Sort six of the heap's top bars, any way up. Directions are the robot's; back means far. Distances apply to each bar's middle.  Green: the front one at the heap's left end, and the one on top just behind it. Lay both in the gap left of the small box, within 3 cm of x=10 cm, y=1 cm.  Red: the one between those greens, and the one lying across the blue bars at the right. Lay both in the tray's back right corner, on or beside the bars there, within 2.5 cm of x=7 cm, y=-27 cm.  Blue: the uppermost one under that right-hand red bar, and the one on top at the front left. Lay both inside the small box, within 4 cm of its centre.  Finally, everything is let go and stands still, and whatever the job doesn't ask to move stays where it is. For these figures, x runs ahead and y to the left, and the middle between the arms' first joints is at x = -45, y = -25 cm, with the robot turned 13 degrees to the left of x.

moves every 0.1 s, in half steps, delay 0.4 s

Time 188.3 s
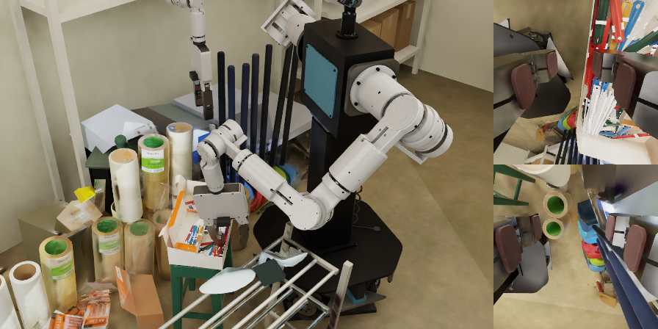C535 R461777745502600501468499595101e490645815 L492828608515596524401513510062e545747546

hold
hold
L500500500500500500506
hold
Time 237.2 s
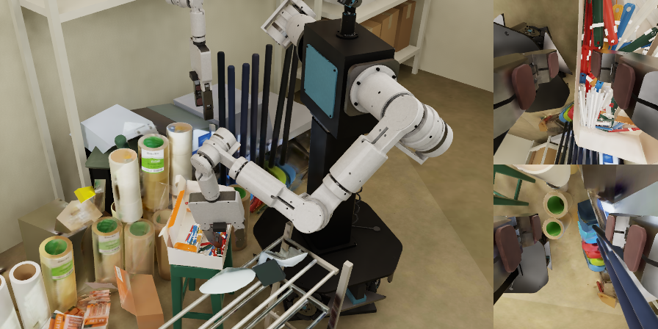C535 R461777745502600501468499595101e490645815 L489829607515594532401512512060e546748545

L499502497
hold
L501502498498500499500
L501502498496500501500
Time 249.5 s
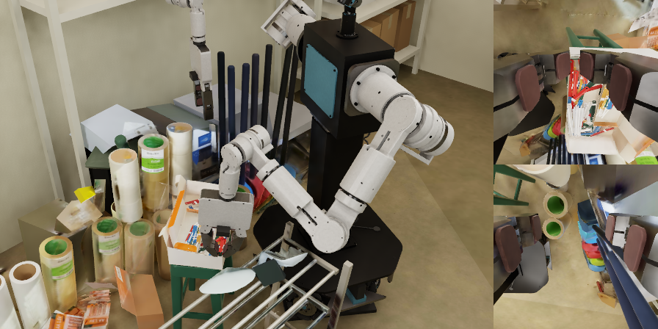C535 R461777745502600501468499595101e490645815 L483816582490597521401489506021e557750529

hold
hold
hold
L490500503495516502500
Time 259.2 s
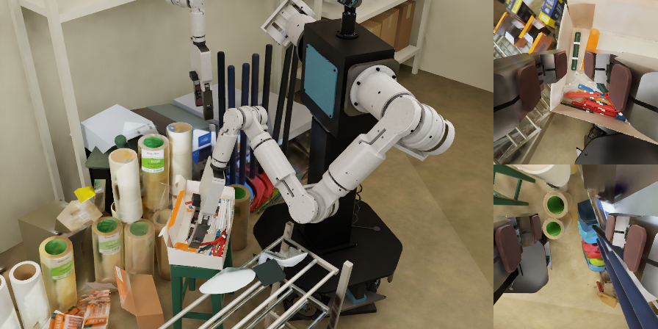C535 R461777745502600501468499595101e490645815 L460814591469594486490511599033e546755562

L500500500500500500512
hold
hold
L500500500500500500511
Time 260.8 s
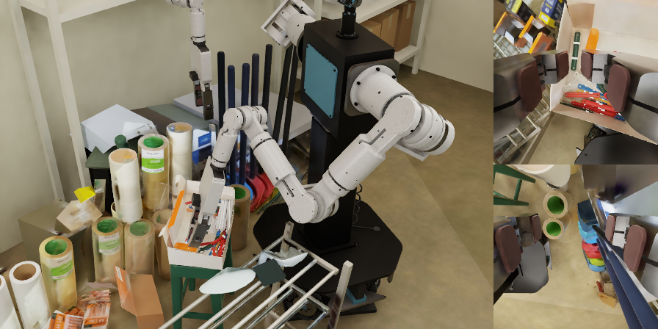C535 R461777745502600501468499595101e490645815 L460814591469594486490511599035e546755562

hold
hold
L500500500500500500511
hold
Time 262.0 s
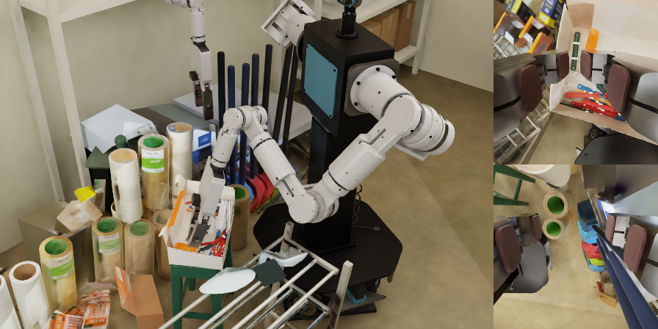C535 R461777745502600501468499595101e490645815 L460814591469594486490511599034e546755562

R536494409495470509500
R536500396494470511500
R534508389494474511500 L500500500500500500511
R526520388494480511500
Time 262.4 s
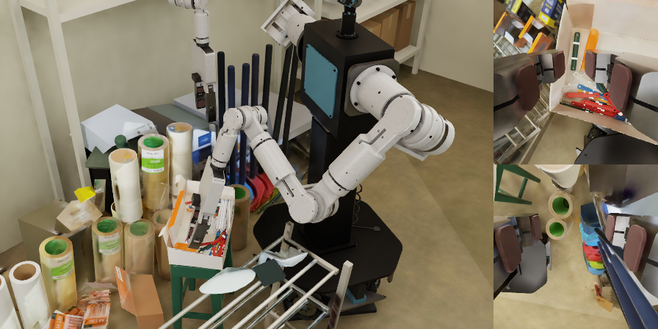C535 R464777738499600500460500592101e488643811 L460814591469594486490511599039e546755562

R518528387494486511500
R514534386495488509500 L500500500500500500511
R512538385493490508500
R509540388493492508500
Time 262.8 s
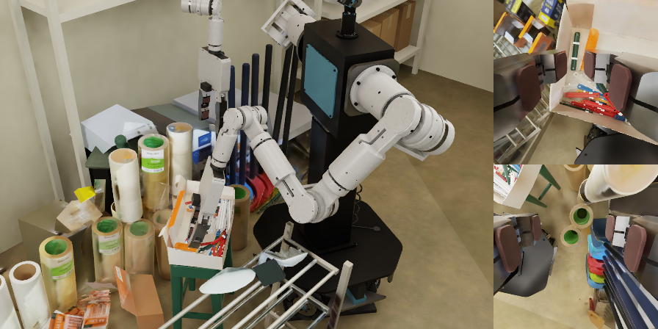C535 R470777715492600494444501583101e484638797 L460814591469594487490511599032e546755562

R510540391495494507500e495498381 L500500500500500500511
R511534406495494507500e502500396
R507528424495494507500
R505520444497496503500 L500500500500500500511
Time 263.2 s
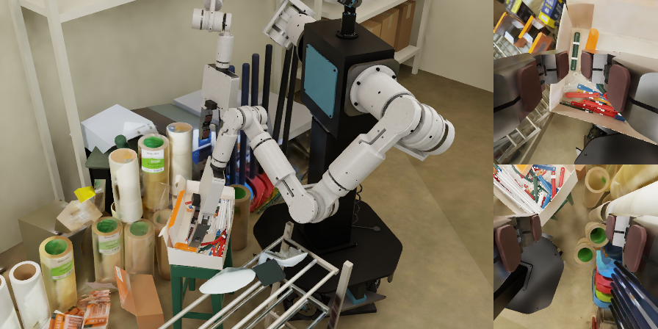C535 R472784691486598488438501578101e479636775 L460814591469594487490511599035e546755562

R504516459499498502500
R501508479
R503502492 L500500500500500500511
hold
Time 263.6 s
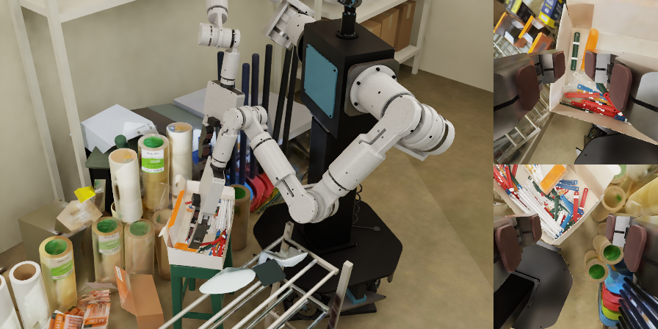C535 R473790672482597484435500576101e478637756 L460814591469594487490511599038e546755562

hold
L500500500500500500511
hold
hold
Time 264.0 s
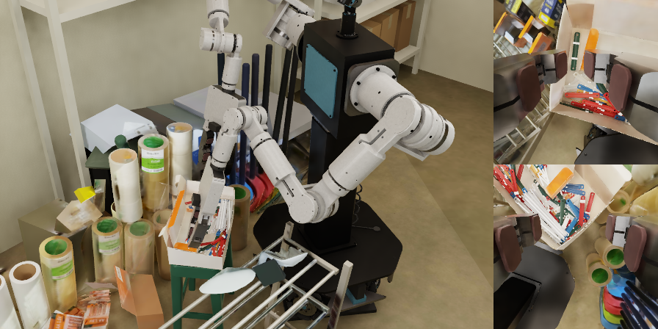C535 R474792668481597484435500576101e478638751 L460814591469594487490511599032e546755562

L500500500500500500512
hold
hold
L500500500500500500510
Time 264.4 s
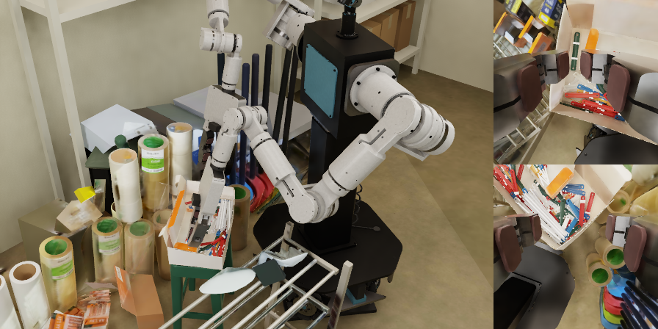C535 R474792668481597484435500576101e478638751 L460814591469594487490511599034e546755562

hold
hold
L500500500500500500512
hold
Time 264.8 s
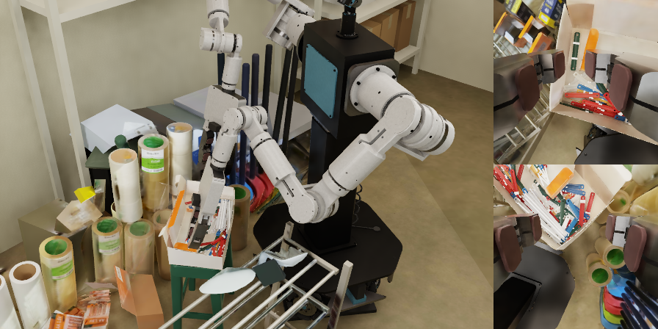C535 R474792668481597484435500576101e478638751 L460814591469594487490511599038e546755562

hold
L501500498500500500511
hold
hold
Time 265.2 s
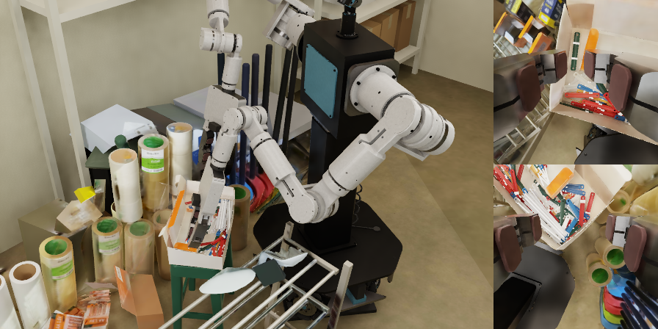C535 R474792668481597484435500576101e478638751 L460814591469594487490511599033e546755562

L499500502500500500511
hold
hold
L500500500500500500511
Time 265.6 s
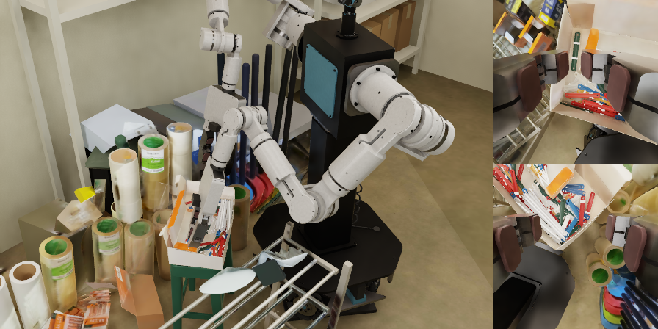C535 R474792668481597484435500576101e478638751 L460814591469594487490511599035e546755562

hold
hold
L500500500500500500511
hold
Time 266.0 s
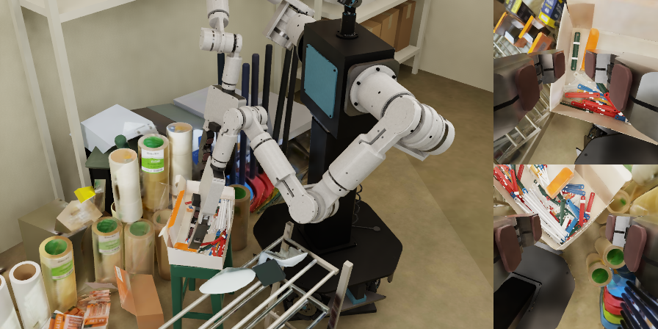C535 R474792668481597484435500576101e478638751 L460814591469594487490511599038e546755562

hold
L500500500500500500511
hold
hold
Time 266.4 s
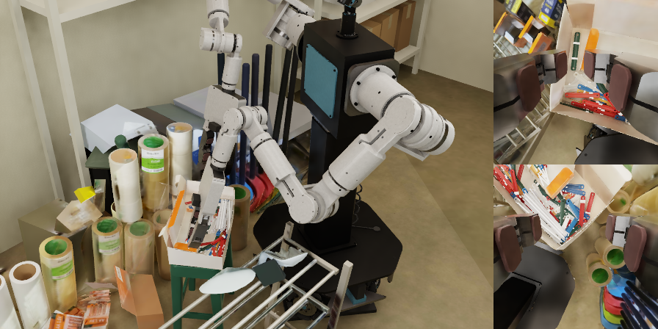C535 R474792668481597484435500576101e478638751 L460814591469594487490511599032e546755562

L500500500500500500511
hold
hold
L500500500500500500512
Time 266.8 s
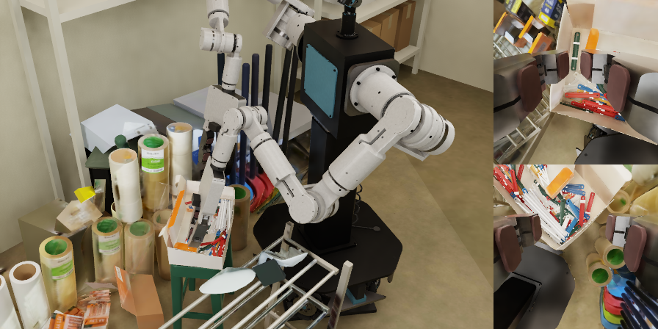C535 R474792668481597484435500576101e478638751 L460814591469594487490511599034e546755562

hold
hold
L500500500500500500511
hold
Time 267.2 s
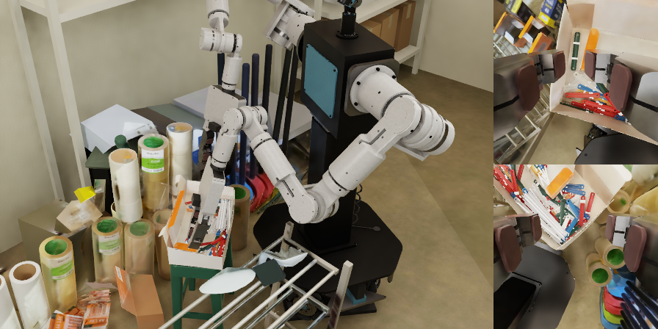C535 R474792668481597484435500576101e478638751 L460814591469594487490511599038e546755562

hold
L500500500500500500511
hold
hold
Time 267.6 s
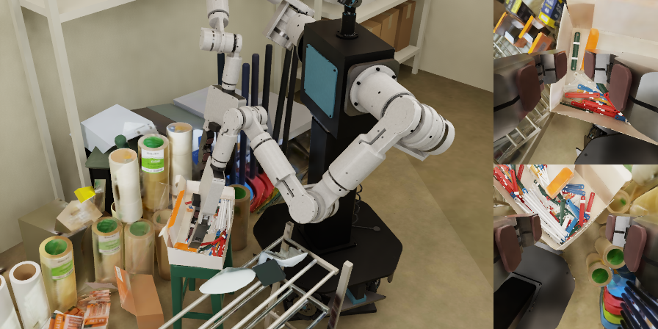C535 R474792668481597484435500576101e478638751 L460814591469594487490511599033e546755562

L500500500500500500511
hold
hold
L500500500500500500511
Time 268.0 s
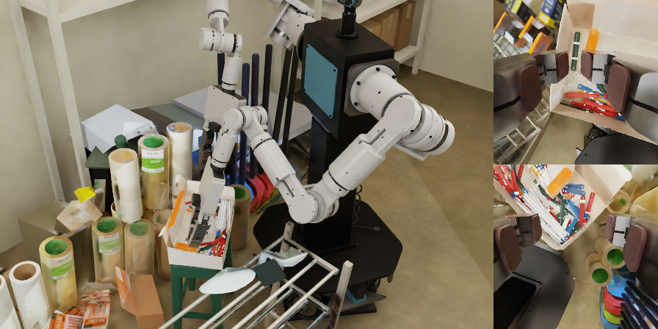C535 R474792668481597484435500576101e478638751 L460814591469594487490511599035e546755562

hold
hold
L500500500500500500511
hold
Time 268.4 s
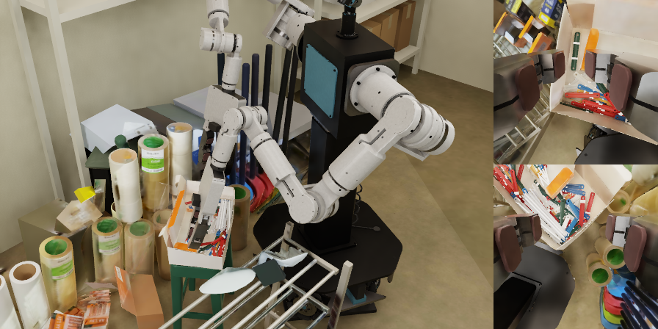C535 R474792668481597484435500576101e478638751 L460814591469594487490511599038e546755562

hold
L500500500500500500511
hold
hold
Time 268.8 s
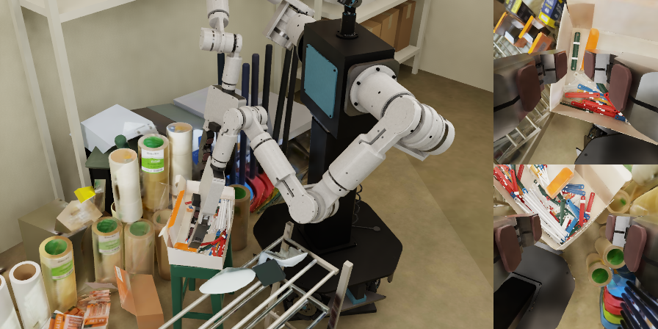C535 R474792668481597484435500576101e478638751 L460814591469594487490511599032e546755562

L500500500500500500511
hold
hold
L500500500500500500511
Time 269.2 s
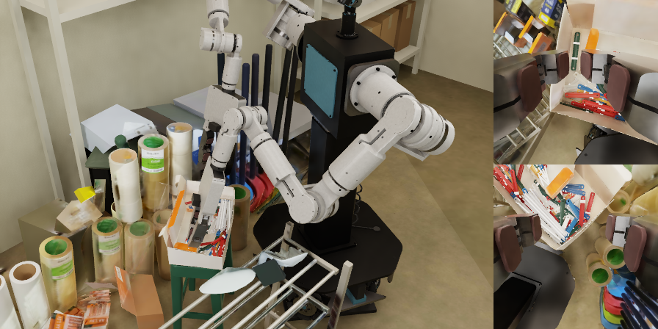C535 R474792668481597484435500576101e478638751 L460814591469594487490511599034e546755562

hold
hold
L500500500500500500512
hold
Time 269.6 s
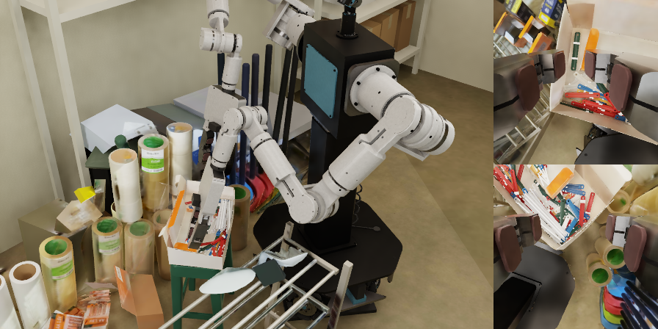C535 R474792668481597484435500576101e478638751 L460814591469594487490511599038e546755562

hold
L500500500500500500511
hold
hold
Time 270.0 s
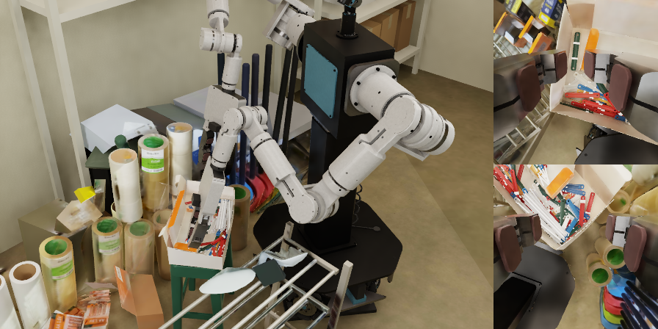C535 R474792668481597484435500576101e478638751 L460814591469594487490511599033e546755562

L500500500500500500511
hold
hold
L500500500500500500511
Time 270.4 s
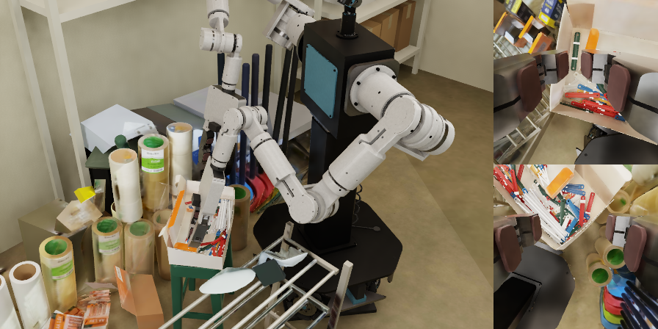C535 R474792668481597484435500576101e478638751 L460814591469594487490511599035e546755562

hold
hold
L500500500500500500511
hold
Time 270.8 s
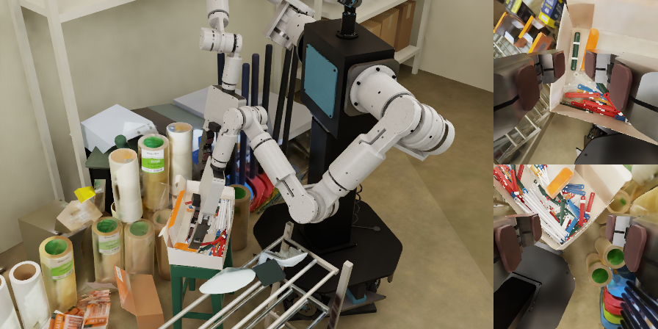C535 R474792668481597484435500576101e478638751 L460814591469594487490511599039e546755562

hold
R481518487497504508460 L500500500500500500511
R461534473496506516460
R447548464499508521474
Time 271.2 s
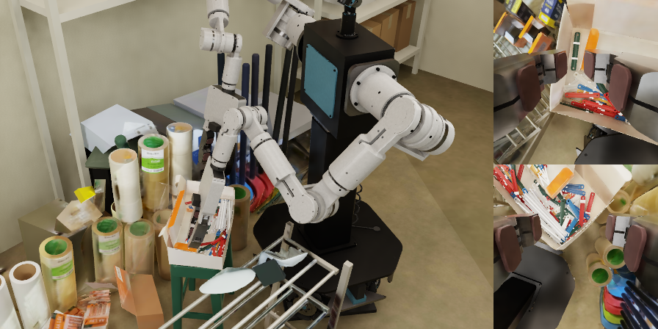C535 R474792668481597484435500576101e479638750 L460814591469594487490511599032e546755562

R439556456498512523468 L500500500500500500511
R442564462498508523500
R448570468499506519500
R466578488500504511500e465584455 L500500500500500500511
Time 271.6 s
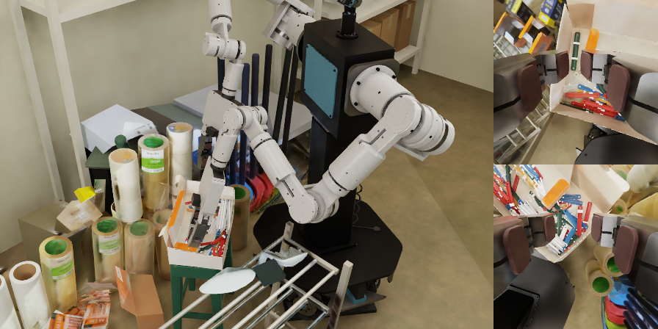C535 R468796664473595483438497579046e481638742 L460814591469594487490511599034e546755562

R480584503501500503505e439594492
R495570509
R501550504 L500500500500500500511
R502526501e478536507
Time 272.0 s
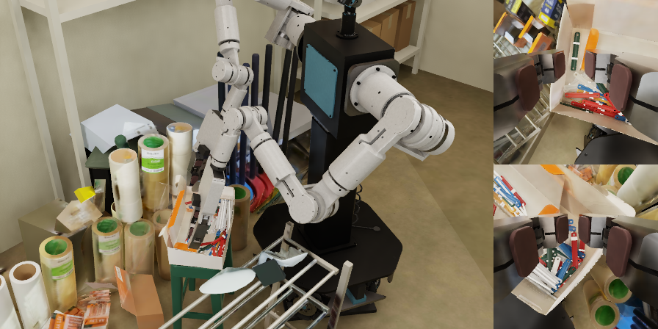C535 R455809656458589483445489583029e485646722 L460814591469594487490511599038e546755562

R502508501e481524512
L500500500500500500511
hold
hold
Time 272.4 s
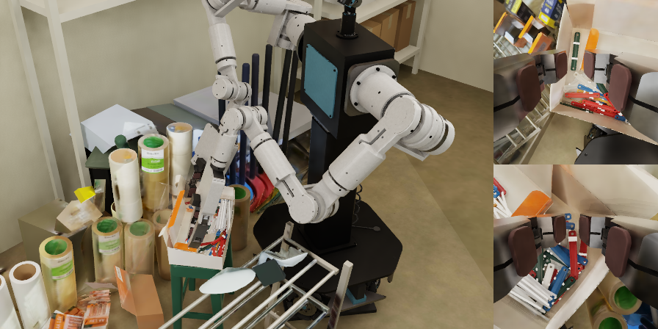C535 R454822657458589484445489583029e478659720 L460814591469594487490511599032e546755562

L500500500500500500512
hold
hold
L500500500500500500511
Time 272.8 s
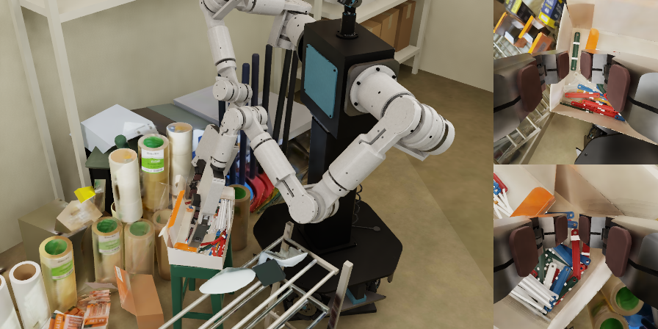C535 R454822657458589484445490583028e476661721 L460814591469594487490511599034e546755562

hold
hold
L500500500500500500511
R500500500500500500505
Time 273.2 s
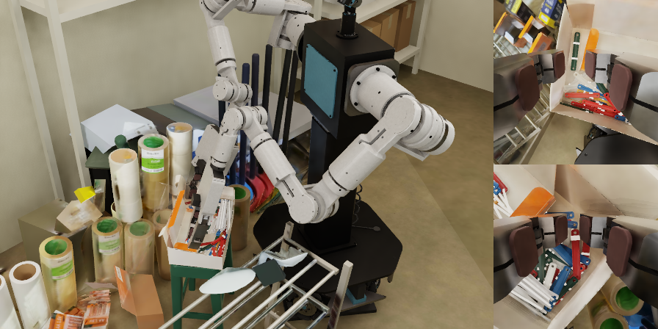C535 R454822657458589484445490583030e476661721 L460814591469594487490511599039e546755562

hold
L500500500500500500511
hold
hold
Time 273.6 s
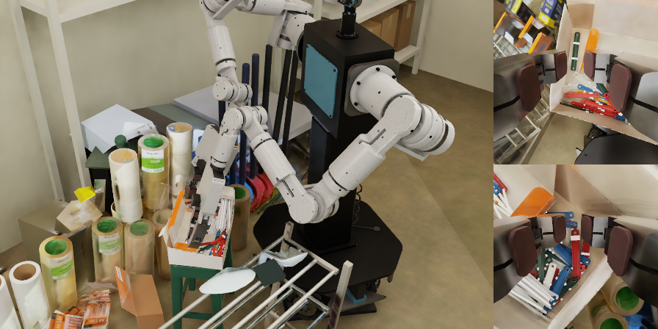C535 R454822657458589484445489583030e476661721 L460814591469594487490511599032e546755562

L500500500500500500511
R500500500500500500505
hold
L500500500500500500511
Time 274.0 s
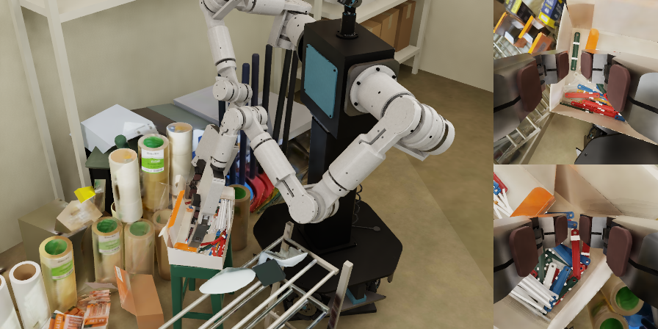C535 R454822657458589484445489583028e476661721 L460814591469594487490511599034e546755562

R499500502500500500506
hold
L500500500500500500511
R501500498500500500506
